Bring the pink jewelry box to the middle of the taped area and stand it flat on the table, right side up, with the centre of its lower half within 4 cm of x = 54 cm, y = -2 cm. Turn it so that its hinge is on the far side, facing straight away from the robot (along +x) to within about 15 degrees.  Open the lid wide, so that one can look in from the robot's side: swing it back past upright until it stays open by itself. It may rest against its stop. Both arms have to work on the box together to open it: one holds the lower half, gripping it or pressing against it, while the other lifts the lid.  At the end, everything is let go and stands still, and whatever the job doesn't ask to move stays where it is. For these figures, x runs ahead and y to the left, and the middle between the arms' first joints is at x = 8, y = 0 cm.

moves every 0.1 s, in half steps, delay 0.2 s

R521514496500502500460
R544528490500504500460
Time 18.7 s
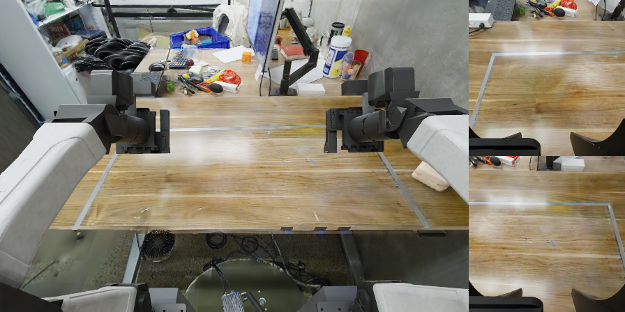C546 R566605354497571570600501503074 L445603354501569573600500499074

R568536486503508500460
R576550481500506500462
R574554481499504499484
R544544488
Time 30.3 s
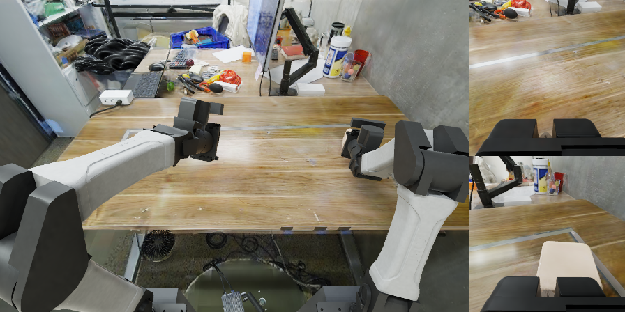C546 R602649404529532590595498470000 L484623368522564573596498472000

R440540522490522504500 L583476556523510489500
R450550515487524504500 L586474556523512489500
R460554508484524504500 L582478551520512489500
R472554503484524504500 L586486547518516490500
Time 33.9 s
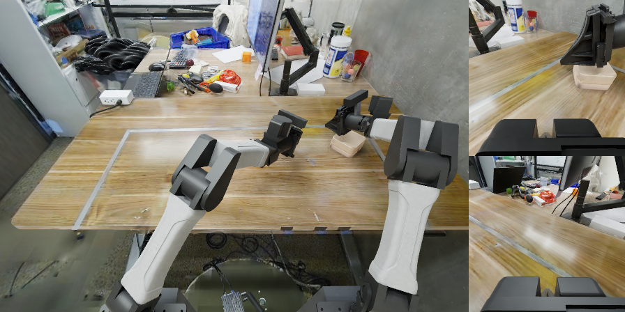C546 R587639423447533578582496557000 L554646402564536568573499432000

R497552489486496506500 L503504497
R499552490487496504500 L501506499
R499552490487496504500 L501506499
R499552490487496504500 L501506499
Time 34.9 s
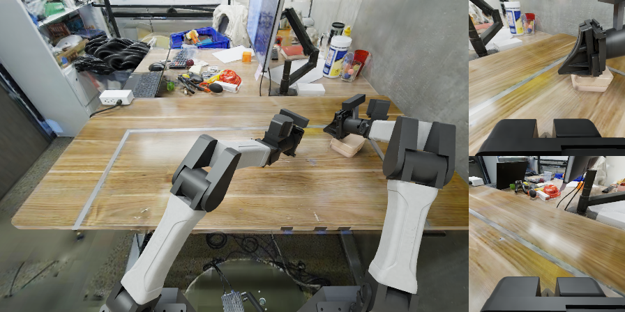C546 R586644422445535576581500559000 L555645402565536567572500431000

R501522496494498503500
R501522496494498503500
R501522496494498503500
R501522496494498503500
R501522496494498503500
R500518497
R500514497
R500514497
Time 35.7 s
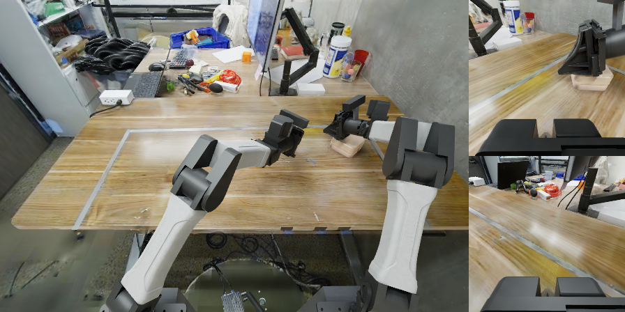C546 R587645422444535575580501560000 L555646402565536567572500431000

R500514497
R500514497
R500514497
R500512497
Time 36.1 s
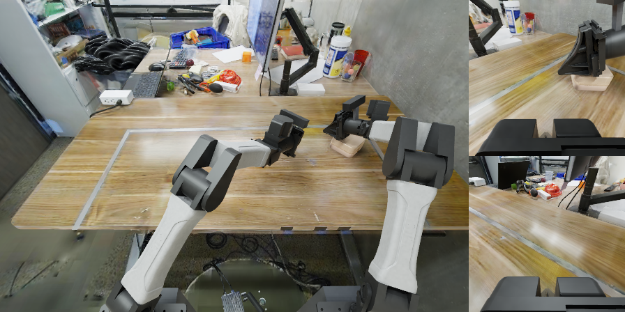C546 R587645422444535575580501560000 L555646402565536567572500431000

R500512497
R500512497
R500512497
R500512497
R506466500501504501500
R510420504506506503500
R535432507503510506500
R561444510501514507500
R583452513504516507500
R592470513506516509500
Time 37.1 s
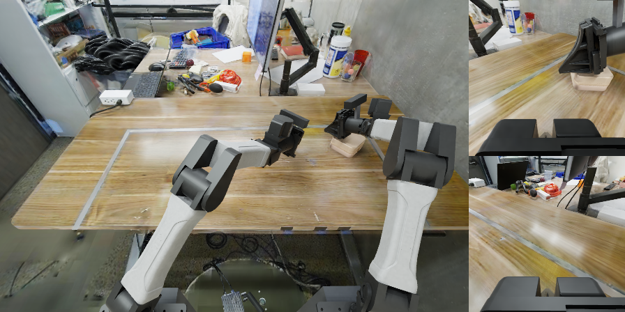C546 R590641423445535576582502558000 L555646402565536567572500431000

R588492512501514510500
R552504507499508510500
R545500509501506510500
R551490512504506510500
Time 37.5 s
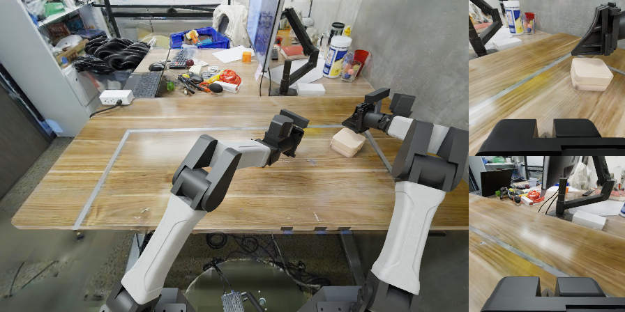C546 R608639425453532582587501550000 L555646402565536567572500431000

R566482519507508507500
R555480516507506507500
R565488512506508509500
R568496512504508510500
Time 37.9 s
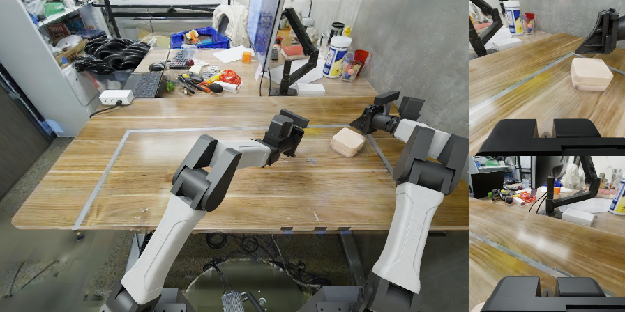C546 R617640428455529585588501547000 L555646402565536567572500431000

R556498514504506510500
R532526507503504511500
R508542500501500510500
R494546503503498509500
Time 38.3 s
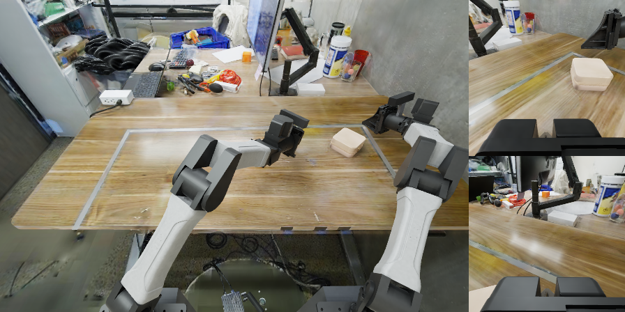C546 R629642429459526587591501542000 L555646402565536567572500431000

R491534506506498506500
R484528507506496503500
R477522508507494501500
R474518508507494501500
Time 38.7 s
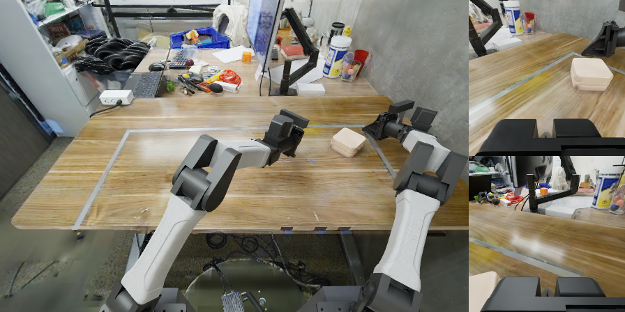C546 R630650429458526587591505542000 L555646402565536567572500431000

R476518507506494500500
R477518506504494501500
R473504507506494500500
R469490508507492499500
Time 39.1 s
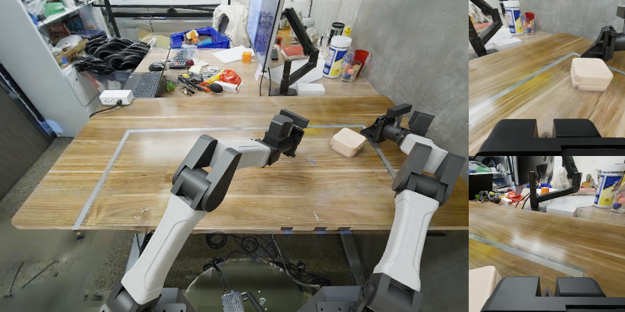C546 R629653428457525587590505543000 L555646402565536567572500431000

R470484510509492497500
R473480510509494497500
R476478510509494497500
R479478510507496496500
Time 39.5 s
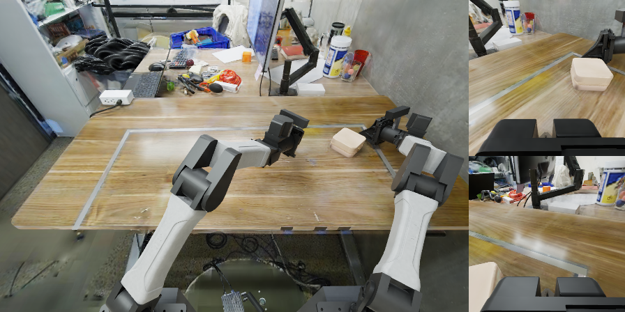C546 R628654428456525586590505544000 L555646402565536567572500431000

R480478508507496496500
R480478508507496496500
R480478508507496496500
R480478508507496496500
R480478508507496496500
R480478508506496497500
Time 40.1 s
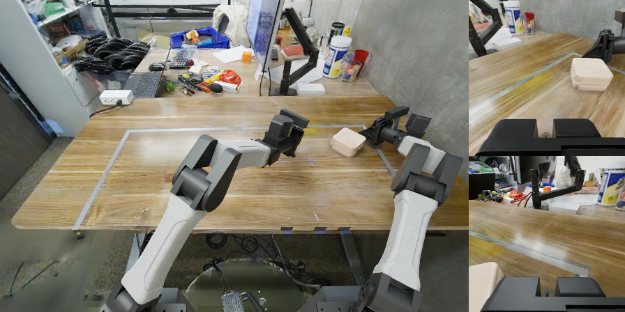C546 R628654428456524586589504545000 L555646402565536567572500431000

R482478507
R482478507
R482478507
R466468508504496499500 L475490500499504499500
R450456510506496497500 L449480503496508499500
R439458504504496499500 L424486494489514497500
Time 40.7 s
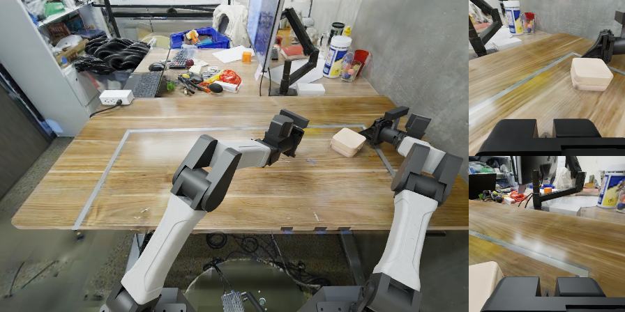C546 R628654428456523586589503545000 L555646401565536567571500430000

R435458502504496499500 L401476497484518496500
R449458505506498497500 L414450504490516493500
R452458500509494497500 L421432502493520490500
R448456493510486496500 L427430491494528489500
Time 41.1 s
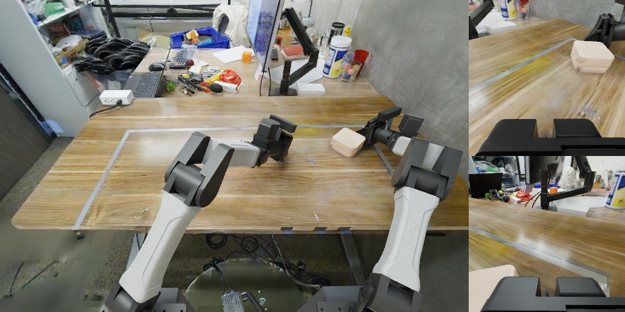C546 R618654427452524584587503549000 L542653401569544558567492426000

R453456493510486496500 L446442480494526491500
R434456487509482497500 L446444480493526490500
R415456480509478497500 L435442485493526490500
R418456480509478497500 L442444487494524491500
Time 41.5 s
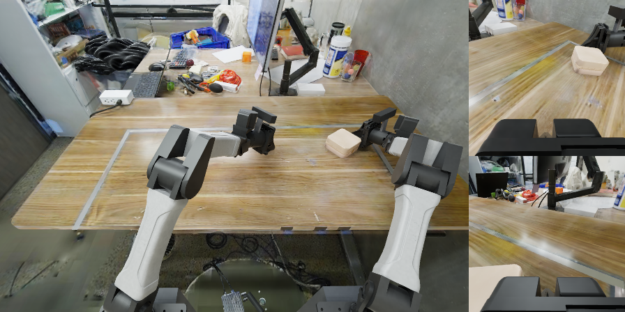C546 R614654425450524583586503551000 L533648402576542549559486420000

R410456480510478496500 L435456491493522493500
R407458477511478497500 L435464494493522493500
R408456475511480497500 L441468494492524491500
R405458475509486497500 L434468495492526491500
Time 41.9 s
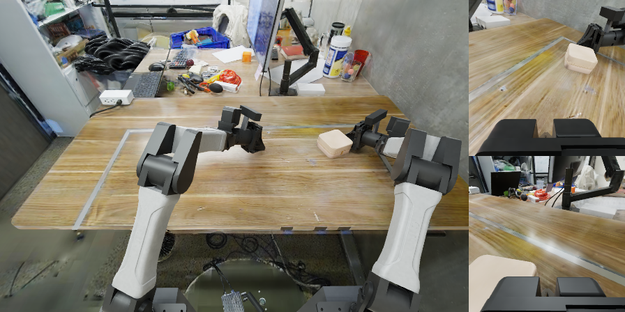C546 R602654420443525578581503558000 L523649401582543538550479416000

R403460475507490499500 L426478494489526491500
R415460480507494499500 L434494487487524493500
R419460484507498499500 L436516478483524494500
R424460483506500500500 L444530471479526496500
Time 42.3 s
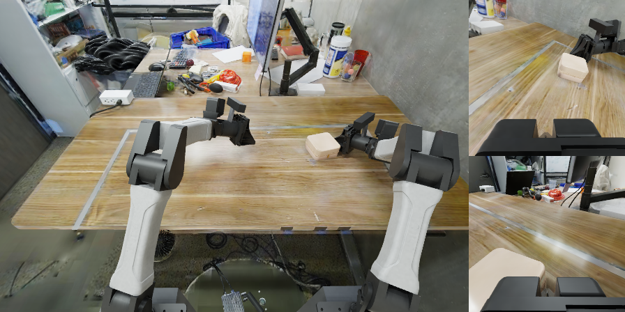C546 R588654414437524574576503564000 L513641404588538529540476411000

R428458481506502500500 L449528471479526496500
R422458481507502501500 L465526479484522496500
R420456481508504500500 L480526483487518496500
R424458483508504500500 L493524487492516497500
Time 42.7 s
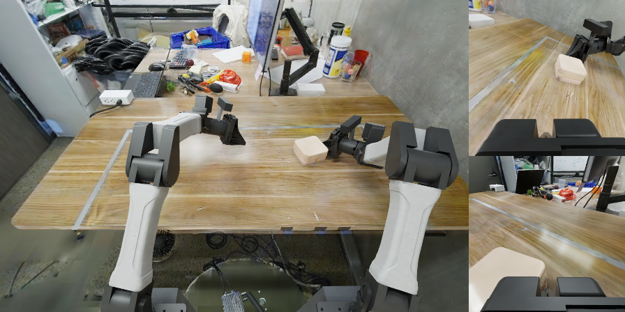C546 R576654409435525572575503567000 L506645404591538517529470409000

R422456484508504500500 L497518489494510497500
R422456484510506501500 L496512487493506499500
R429456485510508501500 L493506487494502500500
R427458483508508503500 L494504491
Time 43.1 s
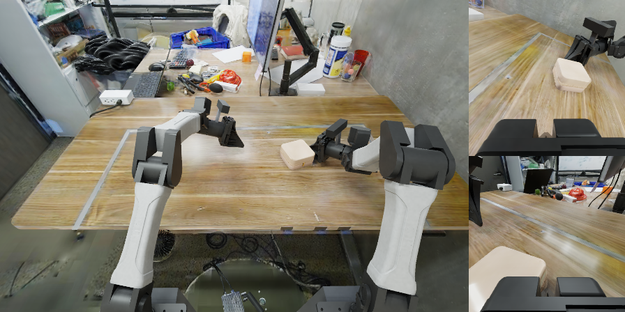C546 R562654403434525571573503568000 L506647403592537510523468408000

R425454484508508503500 L494504494
R429454485508510503500 L493504496
R427456483510510504500 L493504496
R428454484511514503500 L493504496
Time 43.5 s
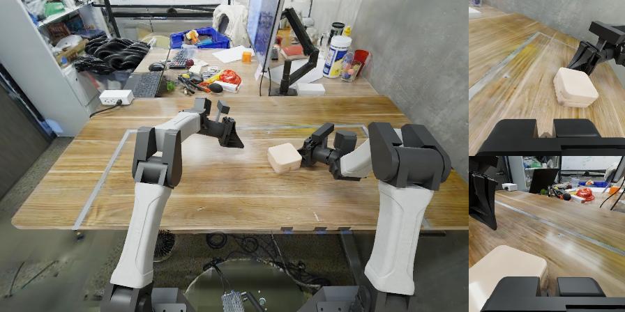C546 R549654398434526570573503568000 L506647403593537510523468408000

R432454485510514504500 L494504494
R429452485511518506500 L494504494
R428454484510520507500 L494504494
R436454487510522507500 L493504496
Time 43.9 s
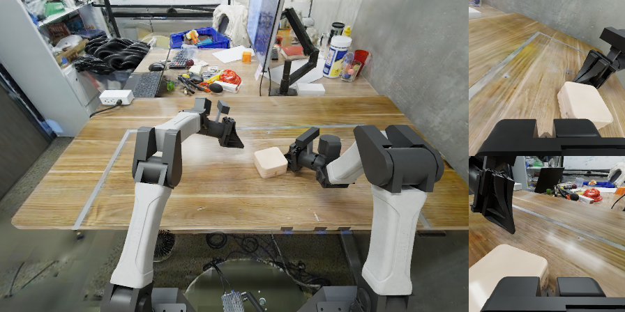C546 R537654392435527571574502567000 L506647403593537510523468408000

R436452490510526507500 L493504496
R435454488510528507500 L493504496
R446452491511530509500 L494502497
R458452497510528510500 L494502497
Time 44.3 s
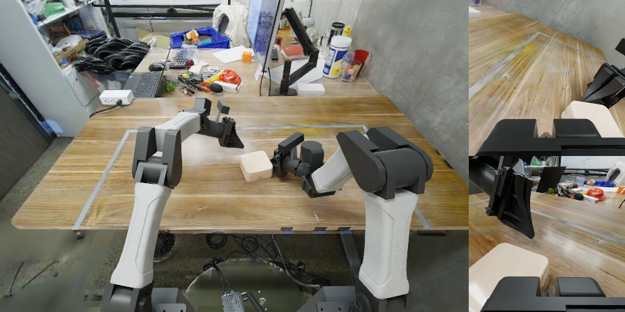C546 R524654387440527575578501562000 L506648403593537510522468408000

R500444520506530506500 L494502497
R534434543504530501500 L496502499
R559444520492530494500 L494502497
R568458492480528489500 L496502499
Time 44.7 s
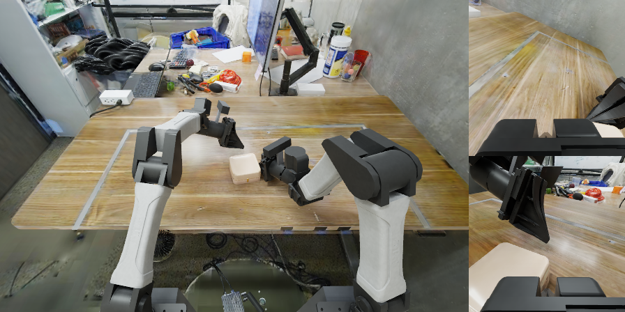C546 R518653385446528579582499557000 L506648403592537509522467408000

R565472481479524487500 L496502499
R565484458473522484514 L496502499
R567504434465522481510 L496502499
R568512421462520479509 L496502499
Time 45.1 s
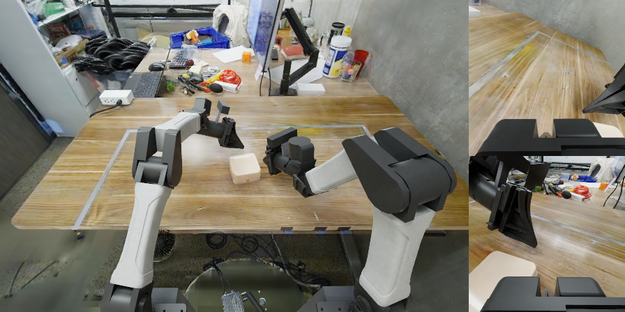C546 R524646384454535581587499550001 L506648403592537509522467408000

R551504415463522480509 L496502499
R534502410463522483518 L496502499
R523506410465522484505 L496502499
R493498417465522487512 L496502499
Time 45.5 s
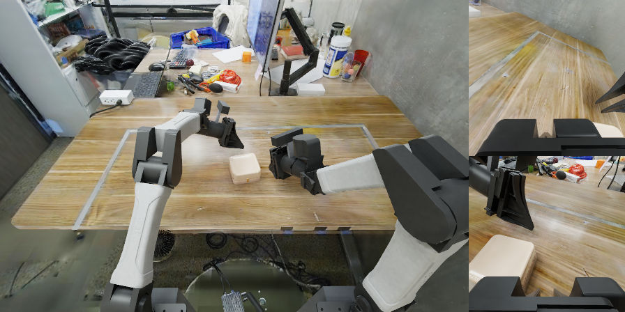C546 R531645373463552577590499544026 L506648403592537509522467408000

R474490425466524488515 L496502499
R476484448473522490506 L496502499
R476486470479524490506 L496502499
R482490487482526490509 L497502497
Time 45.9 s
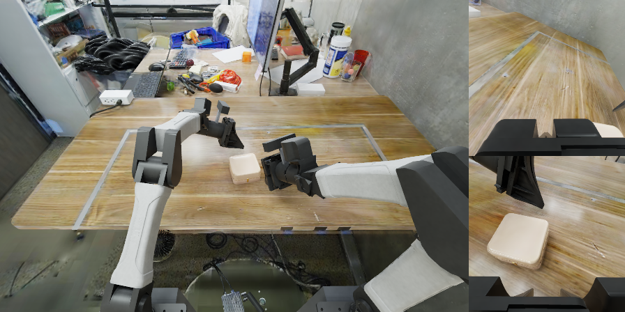C546 R524647359469567567590500543038 L505648403593537509522467408000

R483502491482526490500
R483514491479522490500
R496518490483518491500
R499510496486518494500
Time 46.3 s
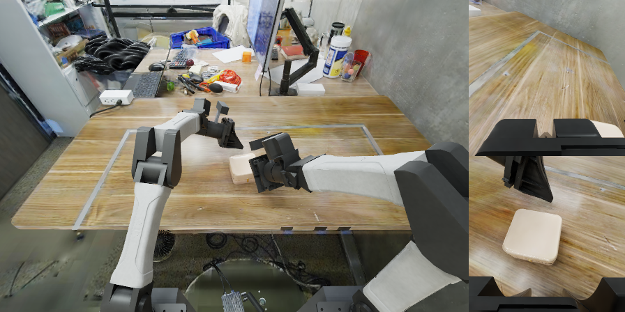C546 R519647357475574562593499538046 L505648402592537509523466409000

R494502503492516497500
R486494508493514499500 L501496501
R483492511494514500500 L501494501
R484494510494514500500 L500494503
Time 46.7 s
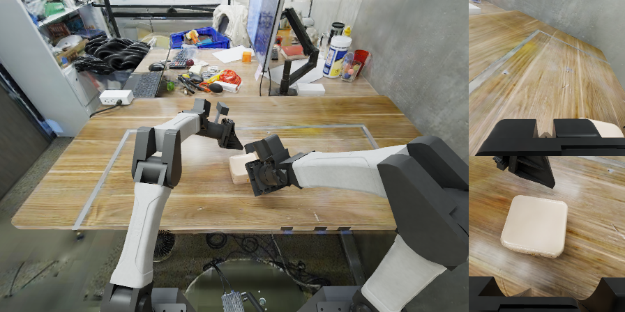C546 R518650355479580557594499535046 L505649402592537509523466409000

R489494508497514500500 L501494501
R493492510499512499500 L501494501
R496488516499510499500 L501494501
R496486518501510499500 L501494501
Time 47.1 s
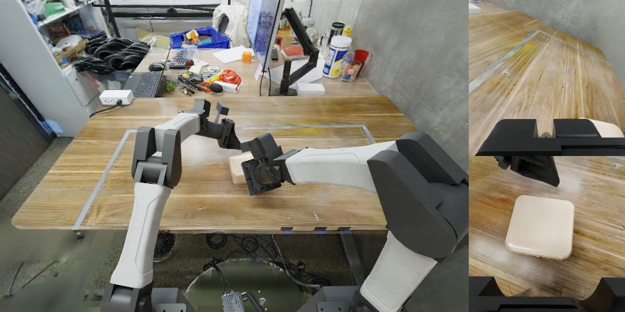C546 R516651354480582554594500533046 L505649402592537509523466409000

R497486517503510500500 L500494503
R500488514503510500500 L501494501
R501490513501510499500 L501494501
R500490514503510500500 L500494503
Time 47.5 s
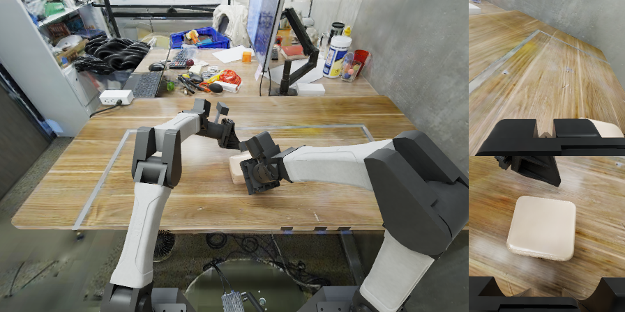C546 R515650355481582554594500533046 L505649402592537509523466409000

R500488514503510500500 L501494501
R500488514503510500500 L501494501
R500488514503510500500 L500494503
R498486516504510499500 L501494501
R498486516506510500500 L500494503
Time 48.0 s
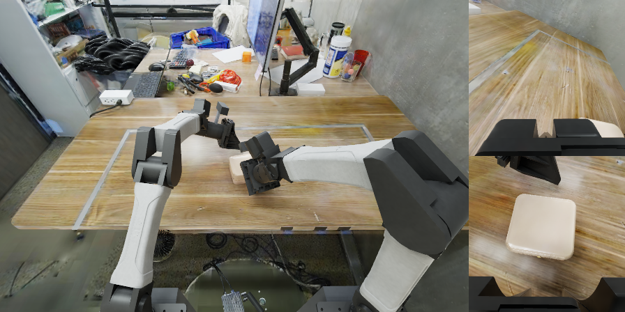C546 R515651355481583553594500533046 L505649402592537509523466409000

R498486516506510500500 L500494503
R498488516504508501500 L501494501
R498488516504508501500 L501494501
R484484527506518500500 L497494497
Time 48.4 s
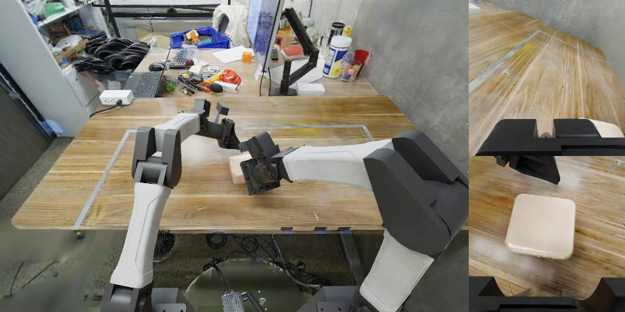C546 R515651355482583553594500533046 L505649402592537509523466409000

R471480539507526501500 L496494490
R463476551510530501500 L494482494504502499500
R466476551510530501500 L494460506511502497500
R481480549507528501500 L494442517518500496500
R493486549506526500500 L494444517520500497500
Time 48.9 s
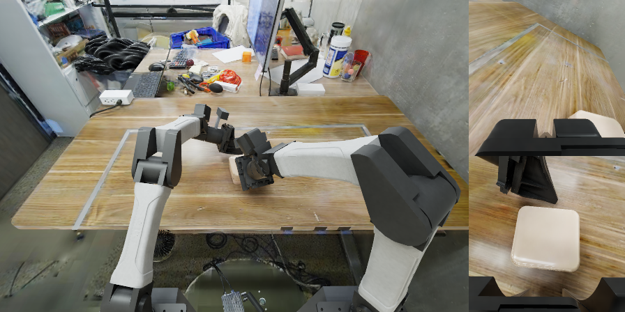C546 R510649360485581556597500526046 L504653399592538507522461411000

R498488541504526499500 L496444516520500497500
R501488535504528499500 L497444517521500496500
R500488534504534499500 L497446514521500496500
R498490535504538499500 L496446516521500496500
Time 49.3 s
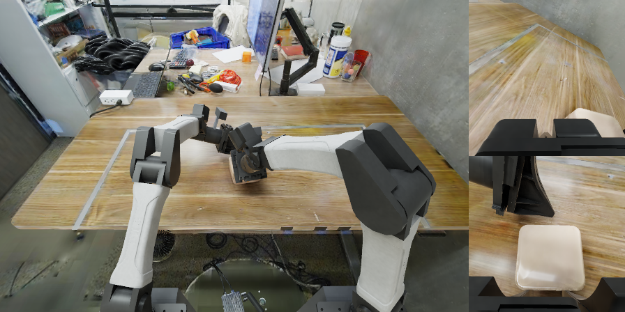C546 R507649365489581558598500519046 L503652399592538507523462411000

R494490540506540500500 L496446518520500497500
R493490541506540500500 L496444518520500497500
R496490538507534501500 L496444518520502497500
R497488537508530500500 L496444516520502497500
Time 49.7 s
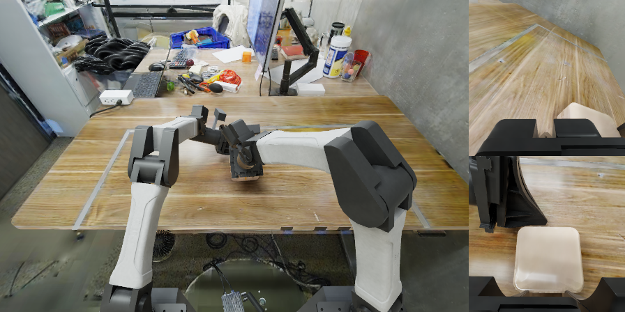C546 R505649369497581558600499506046 L502653398592537507523462410000

R494480540513524504500 L504448501513504496500
R490472547518518507500 L513452487503504494500
R493474544518516507500 L513454487503504494500
R493474541517514506500 L514454489503504494500
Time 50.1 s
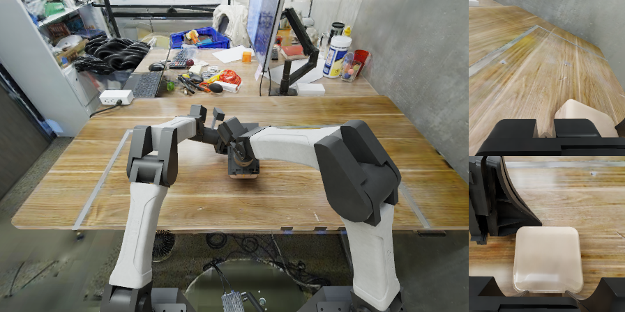C546 R504649370501582558600499499046 L501652398593537508522464409000

R496458541517514506500 L511454492503504494500
R497442542517514506500 L513454493503504494500
R503432548516512504500 L513454493503504494500
R505426551513510504500 L513454493504504496500
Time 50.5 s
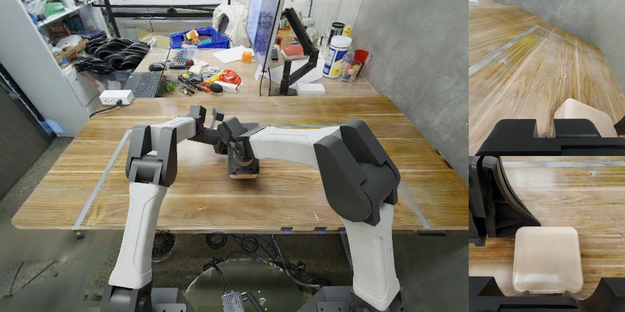C546 R504648370502582557600499499046 L501652398593537508522464410000

R504428555511508503500 L511454494504504496500
R505434559510506504500 L511456497504504496500
R504438569508506506500 L513466499500504497500
R504440578510508507500 L513476499497504497500
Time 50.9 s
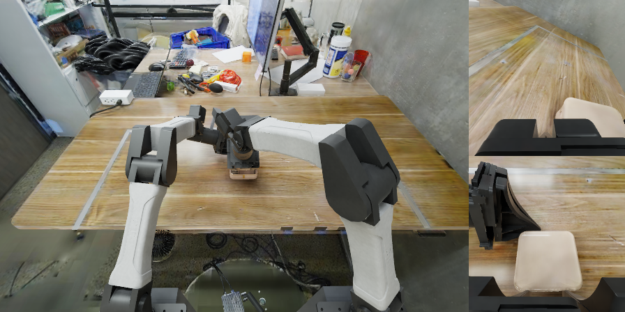C546 R504641371503583555600497500046 L500652398593537508523464410000

R502444582514508509500 L514476503497502497500
R501450581518510510500 L516484499492502497500
R500450568521510510500 L511502511492490500500
R497446557521508510500 L508510531494480503500
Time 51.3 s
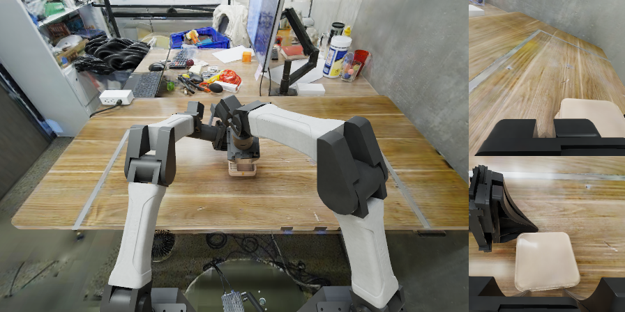C546 R505637375504586551600495501046 L499649402592536511524468408000

R496442535521510510500 L505492542497472503500
R500440514520510509500 L502468557504466501500
R499444496523512509500 L487458561508468500500
R497442483527512510500 L473448561513470499500
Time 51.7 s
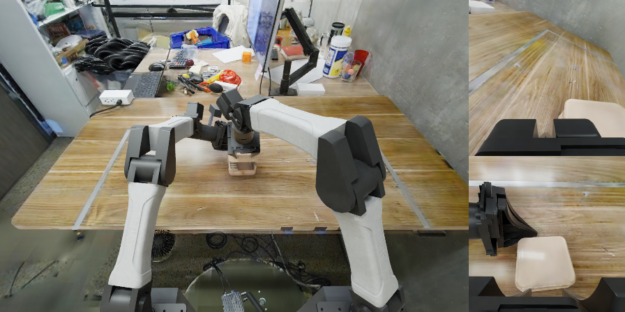C546 R505634377503585553600497500046 L499653404591538518532464413000

R496446476531496511483 L456442541517482497500
R490450479538480513483 L438440519520492497500
R493458493547470516478 L425436512531500497500
R496460507554466517491 L425428509544506499500
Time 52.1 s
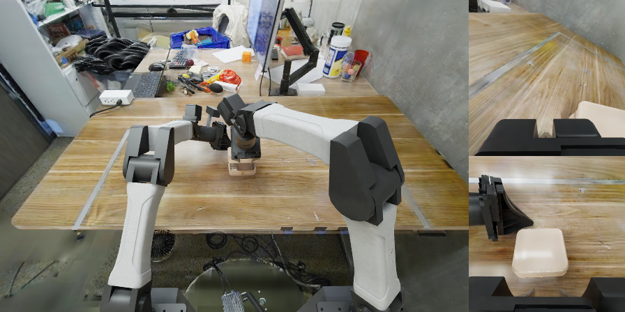C546 R507634369501582557600497503021 L494654407589538525540462416000

R490460521562470517485 L446426483552512499500
R484458530568474520500 L469426457558518499500
R477448537559482520500 L490428465551518497500
R474452537562488520500 L502428467554518497500
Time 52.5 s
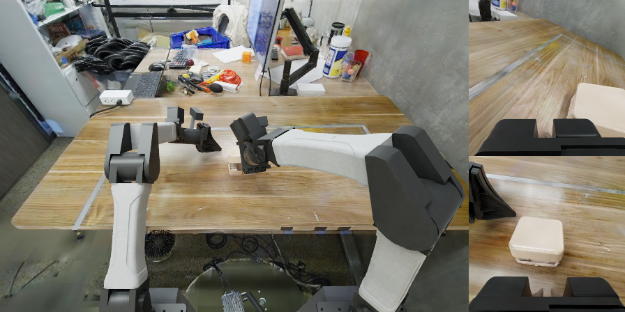C546 R511638364490571570598496517001 L482652401590535528538471412000

R474456537568492523495 L507430465554516497500
R481456527556496520500 L509440472544512499500
R487464527551500517500 L511438477541512499500
R484458535549502519500 L511440486541510499500
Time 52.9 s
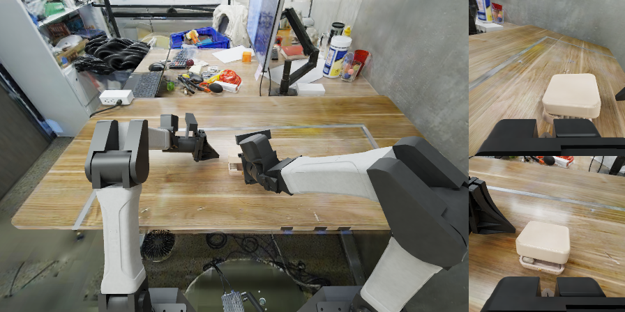C546 R510644363481557580597496525000 L482649390592530524531481407000

R487470530545504517500 L513444473537510497500
R491480523532504513500 L511448486533508499500
R494484520525504509500 L514454494528508497500
R496480518523504509500 L516460499524506499500
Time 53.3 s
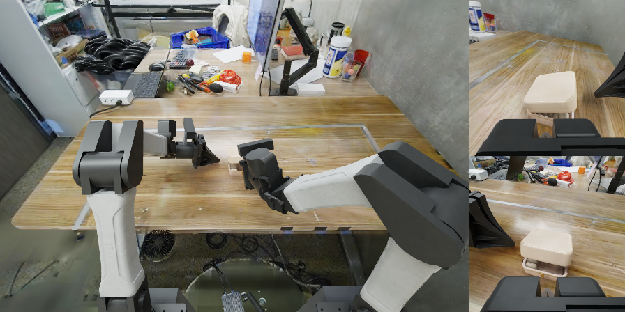C546 R508643366476542588596498527000 L483647384594527523527489404000

R496482516523504509500 L516464496521506499500
R497490511518504507500 L516464496518504499500
R500492508516504504500 L516462499518504499500
R501490510514506506500 L518462499518504499500
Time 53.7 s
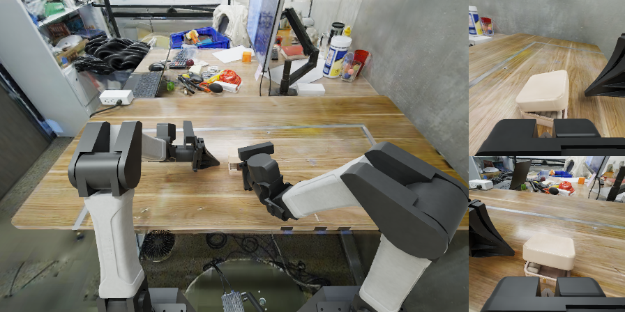C546 R507643367474535590596499528000 L483648381594525523526490404000

R501490510514506506500 L520462497517504500500
R501492507514506506500 L521464499517506500500
R503494506511504503500 L520462503516504499500
R506492506508506503500 L516462507516504499500
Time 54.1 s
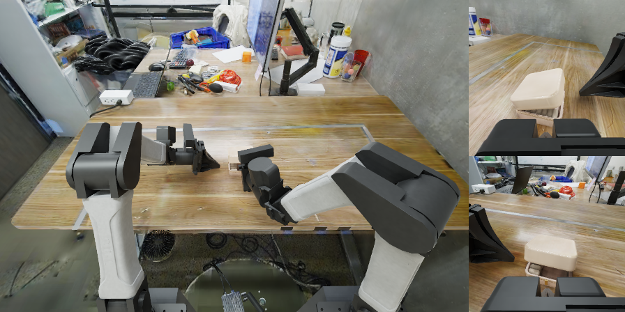C546 R506644367473531591596499528000 L484648379594525522525491404000

R504488507508506503500 L514460509516504499500
R506488506508506503500 L514460511516504499500
R506490506507506501500 L514460511516502499500
R507492504506506503500 L514460511514502500500
